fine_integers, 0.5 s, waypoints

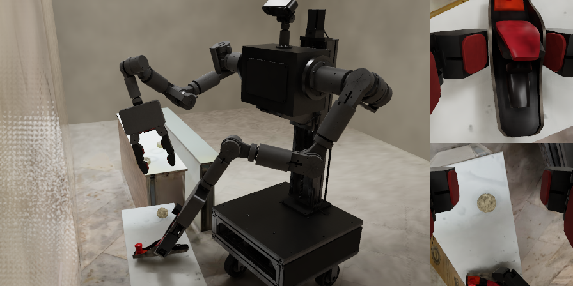R 523 -286 682, -16 25 -95, -84 47 27, 106. L 717 100 542, 45 -29 -84, -69 -71 -13, 37. Base. Camera 1198 1131 1357, -53 -77 -34, -82 57 0
52269,-28599,68249,15368,-26805,-4749,10600,71671,9977,54168,27000,-11519,8437,3681,0,0,0

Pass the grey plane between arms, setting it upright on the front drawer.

52266,-28590,68249,15361,-26792,-4751,10562,70280,11230,54840,27551,-9586,7244,2647,-11,-12,3
